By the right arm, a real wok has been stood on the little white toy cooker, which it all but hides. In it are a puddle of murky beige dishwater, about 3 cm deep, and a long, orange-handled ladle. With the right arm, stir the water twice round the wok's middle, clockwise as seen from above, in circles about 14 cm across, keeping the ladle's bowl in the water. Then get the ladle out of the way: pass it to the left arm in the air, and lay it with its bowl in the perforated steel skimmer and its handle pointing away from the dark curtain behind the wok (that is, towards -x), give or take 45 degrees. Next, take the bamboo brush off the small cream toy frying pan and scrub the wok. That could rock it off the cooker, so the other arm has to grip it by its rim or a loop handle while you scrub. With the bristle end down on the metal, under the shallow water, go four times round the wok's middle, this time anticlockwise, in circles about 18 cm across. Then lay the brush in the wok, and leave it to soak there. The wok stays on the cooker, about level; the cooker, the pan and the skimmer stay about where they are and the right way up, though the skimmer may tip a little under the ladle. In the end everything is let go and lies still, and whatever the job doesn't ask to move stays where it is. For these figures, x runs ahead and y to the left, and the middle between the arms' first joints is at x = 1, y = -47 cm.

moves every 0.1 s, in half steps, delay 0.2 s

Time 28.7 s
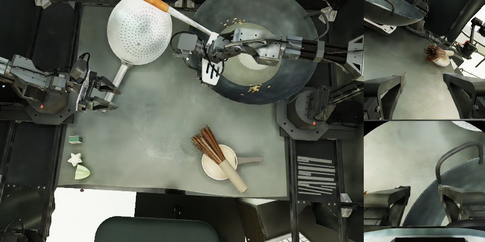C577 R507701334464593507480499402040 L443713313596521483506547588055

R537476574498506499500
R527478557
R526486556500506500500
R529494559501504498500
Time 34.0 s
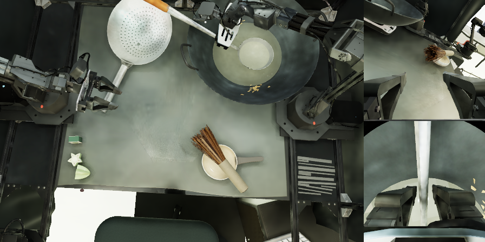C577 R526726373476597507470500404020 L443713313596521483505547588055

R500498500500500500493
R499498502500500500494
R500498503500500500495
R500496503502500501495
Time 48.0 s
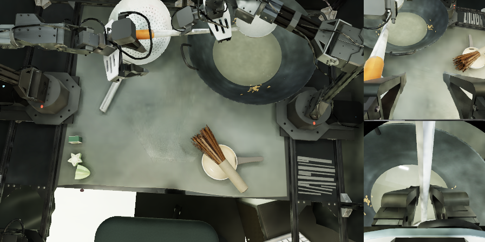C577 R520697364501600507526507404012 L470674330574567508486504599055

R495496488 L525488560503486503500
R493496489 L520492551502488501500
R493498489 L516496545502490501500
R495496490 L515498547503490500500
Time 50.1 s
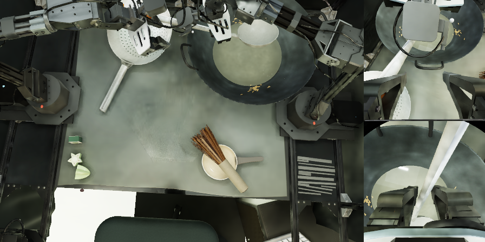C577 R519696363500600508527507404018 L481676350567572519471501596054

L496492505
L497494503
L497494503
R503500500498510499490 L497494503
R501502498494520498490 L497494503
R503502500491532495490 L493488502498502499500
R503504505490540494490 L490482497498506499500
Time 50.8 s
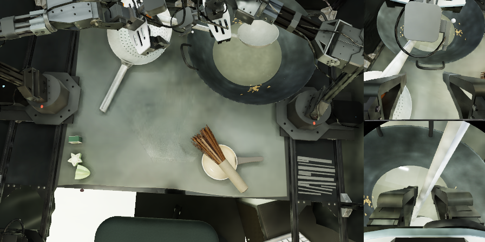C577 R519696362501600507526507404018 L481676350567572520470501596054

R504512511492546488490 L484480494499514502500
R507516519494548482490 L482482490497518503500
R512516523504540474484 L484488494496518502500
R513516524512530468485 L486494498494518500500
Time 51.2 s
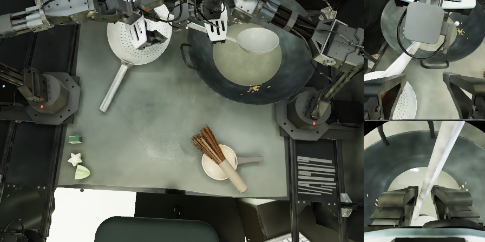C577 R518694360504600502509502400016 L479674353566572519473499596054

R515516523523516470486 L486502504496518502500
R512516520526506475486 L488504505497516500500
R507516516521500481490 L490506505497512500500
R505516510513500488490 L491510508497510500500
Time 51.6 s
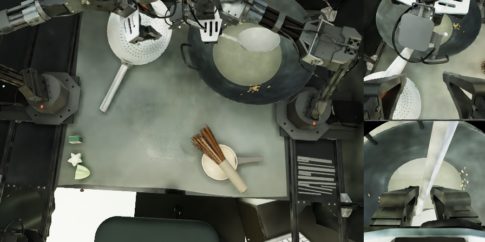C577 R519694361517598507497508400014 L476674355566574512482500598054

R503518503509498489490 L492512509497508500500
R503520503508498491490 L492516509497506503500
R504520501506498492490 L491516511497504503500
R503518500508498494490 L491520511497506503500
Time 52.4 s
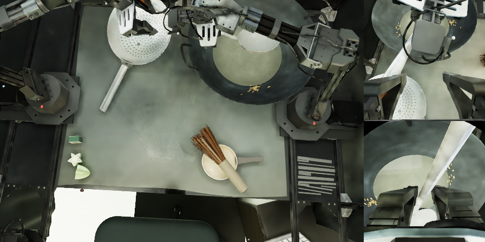C577 R519695364523595523502523403018 L474675359568573505492501600054

R507508498 L499516502
R505508497 L499514502
R507508498 L499514502
R505508497 L499514502
R505508497 L499516502
R507506498 L500514500
R505506497 L500514500
R507506498 L499514502
R504508498501498508490 L500514500
R503508497500496518490 L500516500
R500506497500494531490 L500514500
R500504503499492538490 L500514500
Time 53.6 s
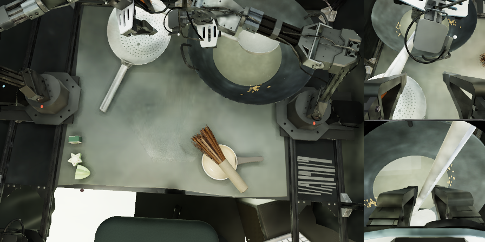C577 R519696364522595523502523403018 L474675359568574505492501600054

R501506508499494544490 L501514498
R502506513499496544490 L502510494
R507508514497514531490 L502508491
R508510515492532519490 L502504491
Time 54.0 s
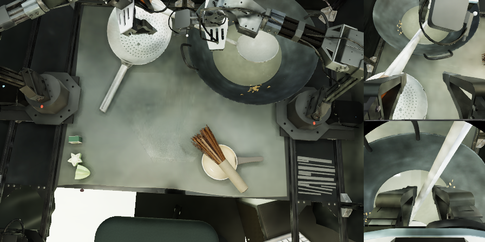C577 R517695362495597523505524403020 L473676360567574505491501600054

R508510515487544510490 L502504491
R514514520485550503490 L502500491
R518514526481550497490 L503498490
R517512530478548492482 L502500491
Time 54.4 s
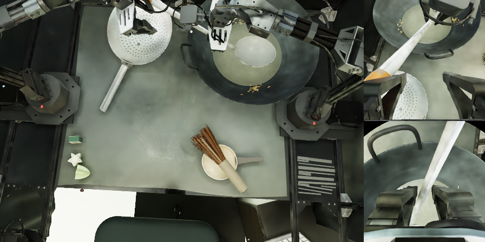C577 R516695359485597520493519402018 L473677361566575506491501600054

R515516531473538482484 L502500491
R515516529471530475485 L502498494
R514516530475520474486 L502498494
R515516529479512475487 L501498496
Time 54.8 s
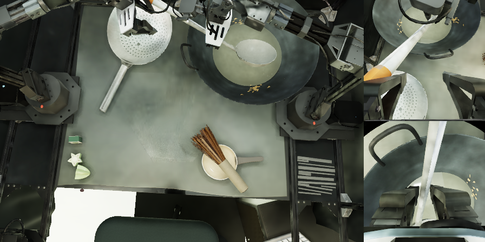C577 R517694358490599511477509403014 L473677360566575505491501600054

R514516527487512484490 L500498497
R512518529493514489490
R511516530497514495490
R513516532498514496490
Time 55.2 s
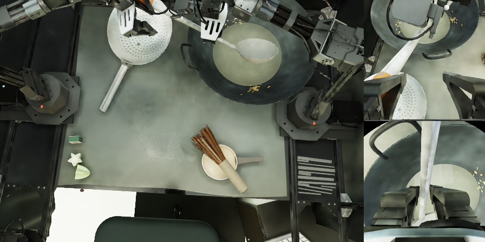C577 R517694358503600499476500403013 L474677359567575505492501600054

R513518532498514496490
R511516530498514496490
R509512526500514497490
R509508521500510497490
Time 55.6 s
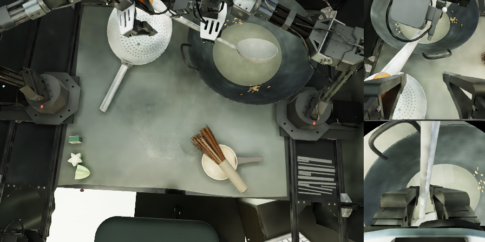C577 R517695358503600499476500403013 L474677359566575505492501600054

R505502510
R502502504
hold
hold
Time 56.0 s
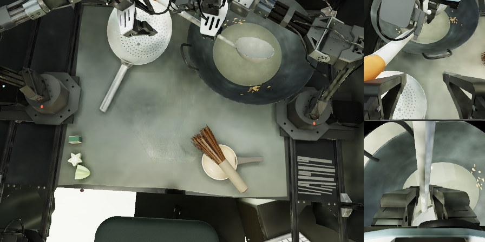C577 R519696362505600498471499404013 L474677359566575505492501600054

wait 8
R505516510508506496490
R512534520515512492490
R518556528522516487490
R521568531527518484490
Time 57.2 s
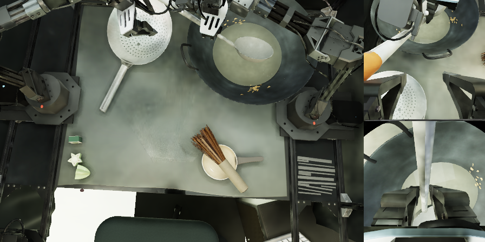C577 R519697363505600499470501405012 L474677359566575505492501600054

R522574529530518483490
R522574527531516482490
R522574524534514482490
R520568520533512483490
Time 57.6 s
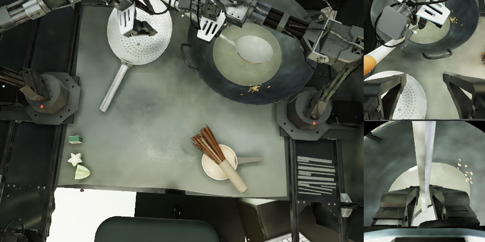C577 R522706369513598513458517411012 L474677359566575505492501600054

R515550513523506488490
R513540509518504489490
R515538507518504489490
R512528505513502490490
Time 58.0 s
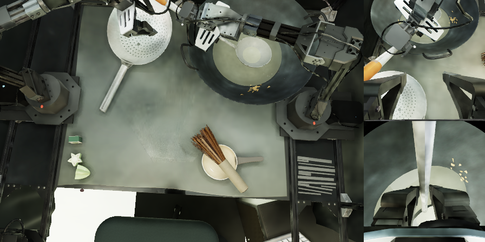C577 R524717373522593528452536420012 L474677359566575505492501600054

R510522501509500492490
R510518501509500492490
R510516501508500494528
R507512498504498495528
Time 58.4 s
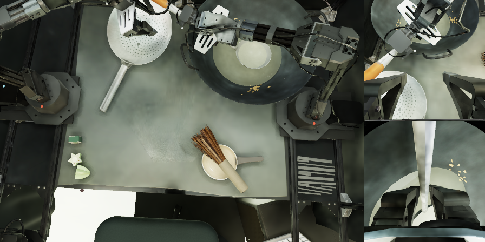C577 R525721374527590535451544425012 L474677359567575505492501600054

R505508497501498496522
R507508495
R507508495
R507510495
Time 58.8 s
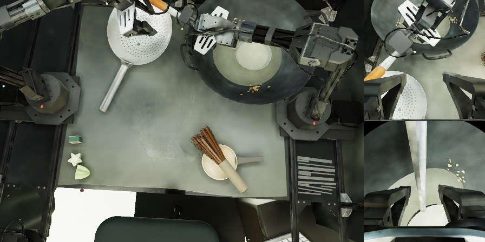C577 R525722375527589537451546426039 L474677359567575505492501600054

R507508495
R503506497
R501504498
R500504500495494509500
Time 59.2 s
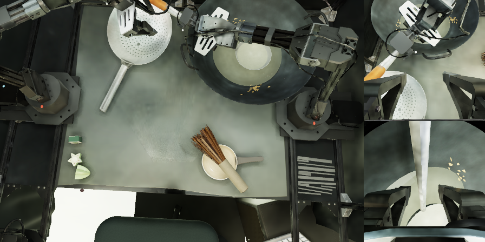C577 R526722374528588537452547425039 L474677359567575505492501600054

R500508497489488517500
R501504498482482527500
R506498502482482534500
R506498505480482538500
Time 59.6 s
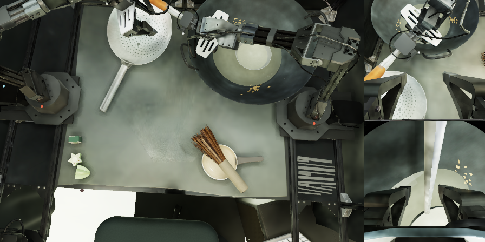C577 R526725373525590535455543422039 L474677359567575505492501600054

R504500501479482537500
R503502500479480537500
R501502498478480539500
R501500498478482539500
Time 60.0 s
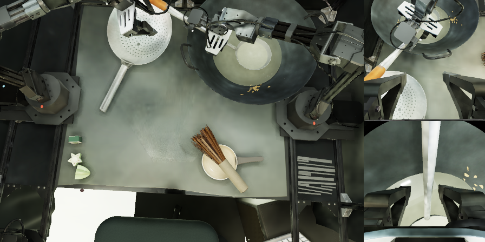C577 R527726372503597525460524412039 L474677359567575505492501600054

R501500498476484537500
R500498500484492525500
R497494503493500515500
R496494502499502507500
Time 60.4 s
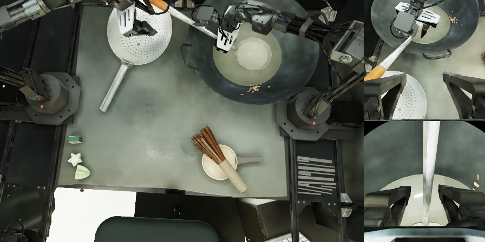C577 R528728372479597509471503404039 L474677359567575505492501600054

R496494502
R497492503
R500494503
R499494502
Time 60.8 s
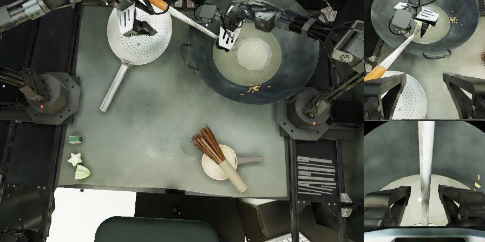C577 R528728372476597508470500404039 L474677359567575505492501600054

R499496502
hold
hold
hold
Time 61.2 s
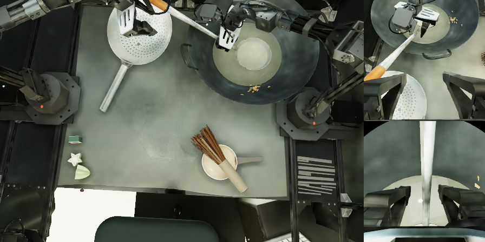C577 R527727372475596508470500404039 L474677359567575505492501600054

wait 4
R499500502
R499502504500502503500
R500502503500502503460
R502502501500502500460
R501502498498500499474
R501502498498500499488
R498502499500500500488
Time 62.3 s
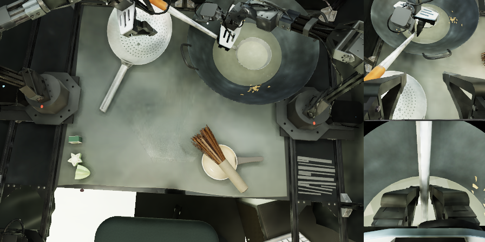C577 R527727373474596508470500405012 L474677359567575505492501600054

R500502500500500500488
R500488497498498493490
R498474493495496488490
R491444489493488478490
R483426483492480472490
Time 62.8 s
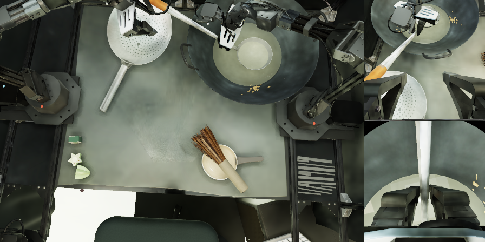C577 R528727372475597508470500405012 L474677359567575505492501600054

R481416473492472472490
R480414468494466474490
R480416465497464479490
R480420465499460483490
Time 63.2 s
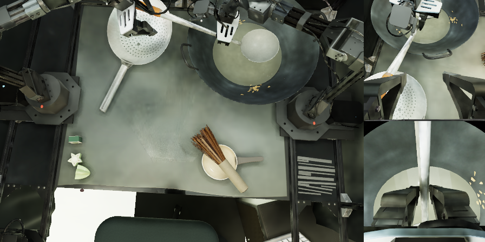C577 R528717370490600500478498402012 L474677359567575505492501600054

R482434466499464489490
R484448473500472494490
R489468485501484498490
R491482495501492498490
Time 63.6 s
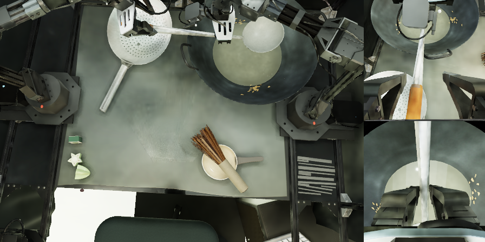C577 R526705363502600497500497400012 L474677359567575505492501600054

R493490499
R493492499
R493492499
R493492499
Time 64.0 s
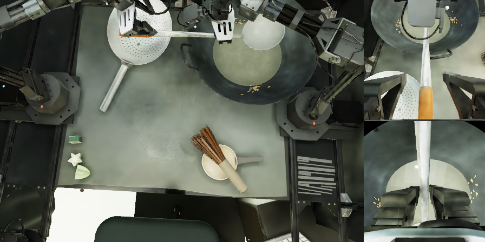C577 R525702362504600496506496400012 L474677359567575505492501600054

R494494498
R496496499
hold
hold
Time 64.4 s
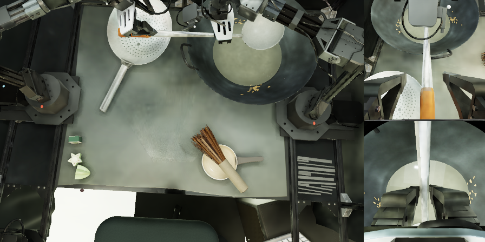C577 R524701362504600497507497400012 L474677359567575505492501600054

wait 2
L523520501500500500491
L543542502500500500491
L538540501499500502494
L536544494
L532546496
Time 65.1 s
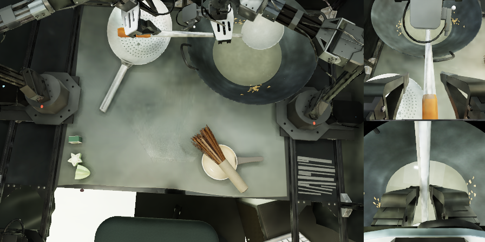C577 R524701362504600497507497400012 L476679361567574505491501600047

L534548494
L528542495
L525534495
L521528494
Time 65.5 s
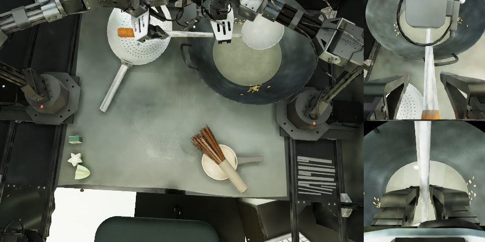C577 R524701362504600497507497400012 L482686361567574505491501600046

L516524493
L514522493
L511522493
L510524495
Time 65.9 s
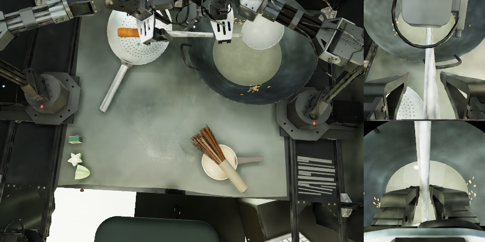C577 R524701362504600497507497400012 L485690361567574505490501600046

L509524492
L508520494
L506514492
L505508494
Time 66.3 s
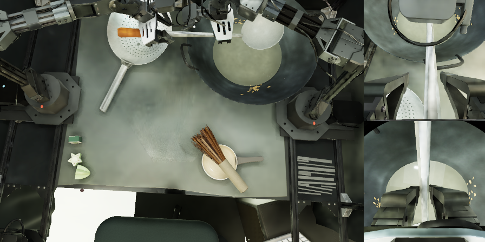C577 R524701362504600497507497400012 L486693361567574505490501600046

L505506494
L505506494
L504506493
L502504494
